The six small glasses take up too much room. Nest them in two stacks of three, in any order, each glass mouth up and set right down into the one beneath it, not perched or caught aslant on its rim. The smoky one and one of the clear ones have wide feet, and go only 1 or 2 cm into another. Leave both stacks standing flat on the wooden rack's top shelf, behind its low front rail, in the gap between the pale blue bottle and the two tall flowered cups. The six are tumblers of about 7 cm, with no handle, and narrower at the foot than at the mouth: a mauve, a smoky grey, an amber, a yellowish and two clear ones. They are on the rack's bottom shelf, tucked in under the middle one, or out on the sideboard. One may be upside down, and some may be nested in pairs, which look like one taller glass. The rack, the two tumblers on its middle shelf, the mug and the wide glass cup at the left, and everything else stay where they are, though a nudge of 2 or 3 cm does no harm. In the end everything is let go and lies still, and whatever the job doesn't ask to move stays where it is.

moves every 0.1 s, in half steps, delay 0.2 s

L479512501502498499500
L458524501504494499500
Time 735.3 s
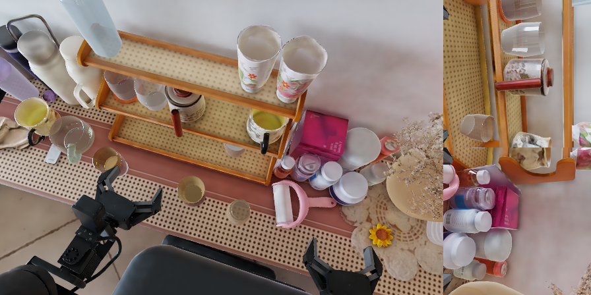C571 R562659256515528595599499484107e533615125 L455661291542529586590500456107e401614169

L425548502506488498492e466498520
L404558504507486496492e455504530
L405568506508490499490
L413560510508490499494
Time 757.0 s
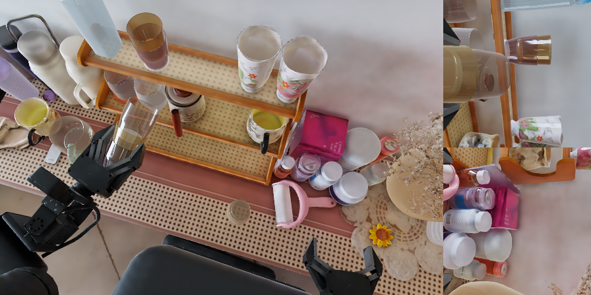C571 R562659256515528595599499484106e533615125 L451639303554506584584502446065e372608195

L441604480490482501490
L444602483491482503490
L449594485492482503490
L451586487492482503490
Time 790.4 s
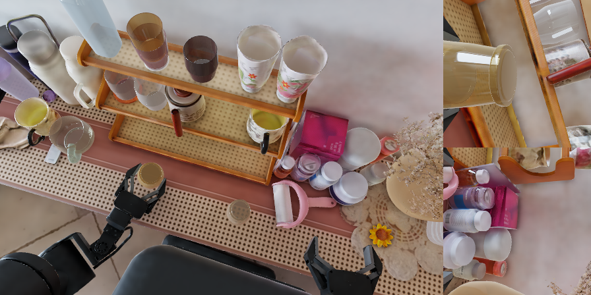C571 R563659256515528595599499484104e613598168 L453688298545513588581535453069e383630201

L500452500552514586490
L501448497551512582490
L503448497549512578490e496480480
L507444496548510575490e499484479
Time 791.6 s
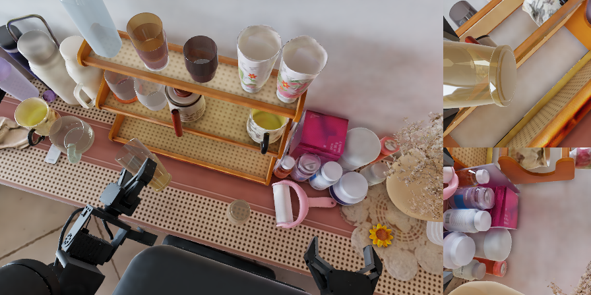C571 R563659256515528595599499484104e613598168 L456657299546503589433567532069e378620196

L521392544539498553490
L523384551536500545490
L525382555533502537490
L529384556527504525490
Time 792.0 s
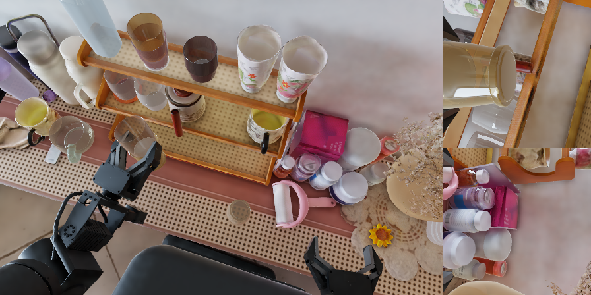C571 R563659256515528595599499484104e613598168 L459640306544499590413525543069e375619201

L533388556521506514490
L544386555516506505490
L550384555515504501490
L559378546515500499490
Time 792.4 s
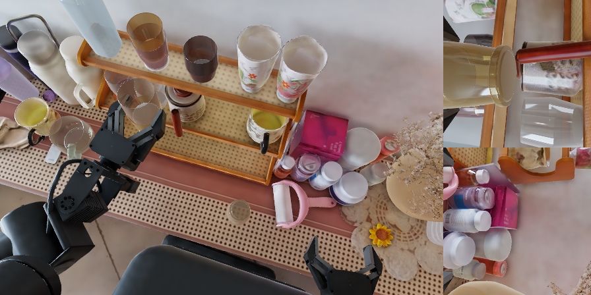C571 R563659256515528595599499484104e613598168 L465622318546496589412505546069e371621217

L563376538515496499490
L561384524514494497490e542514652
L554392518514492497490e556512637
L546416510512494498490
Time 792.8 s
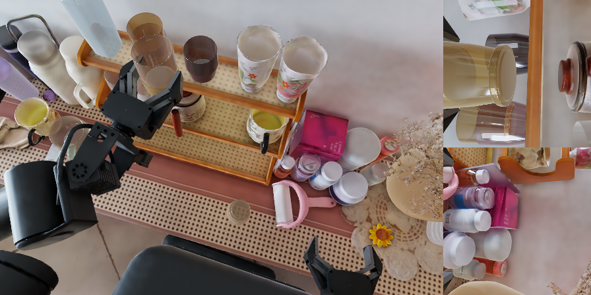C571 R563659256515528595599499484104e613598168 L475605327543494590410502544069e375626242

L534428508511496496490
L516458505508498497490
L505474503506500498490
L501488502
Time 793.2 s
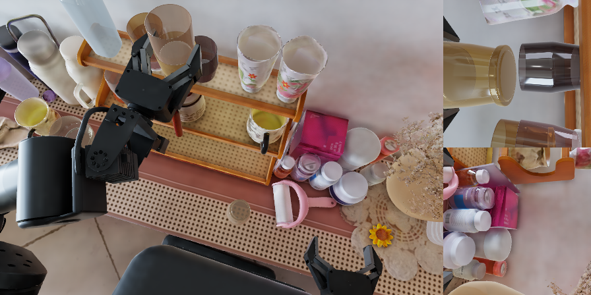C571 R563659256515528595599499484104e613598168 L483592329540490591408500540069e385629261

L500492500
L498492501
L498492501
L498494501
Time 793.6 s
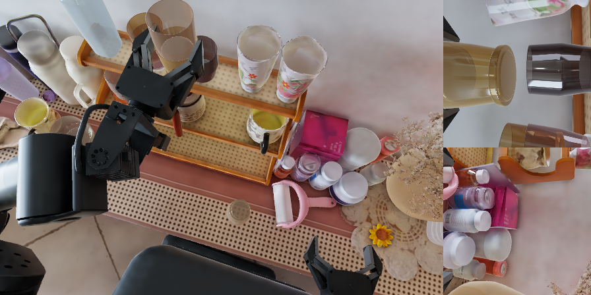C571 R563659256515528595599499484104e613598168 L483591329540489591408500540069e386629263

L500494500
hold
hold
hold
hold
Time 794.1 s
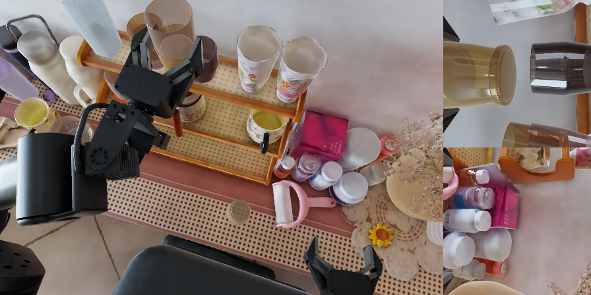C571 R563659256515528595599499484104e613598168 L483590329539488591408500540069e387629263

L509502516500496500490
L519504532500492500490
L527504548502490499490
L533502554502488499490
L530502547500490500490
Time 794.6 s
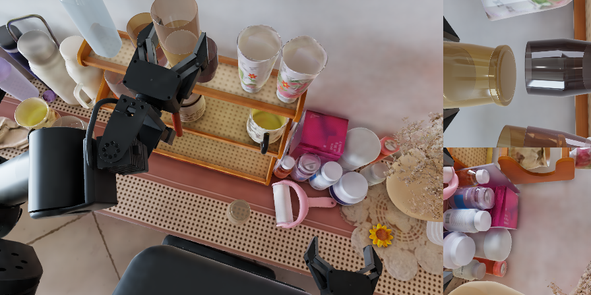C571 R563659256515528595599499484104e613598168 L485591333536488593407500536069e391632266

L527498537502494499490
L513498521
L504502507
hold
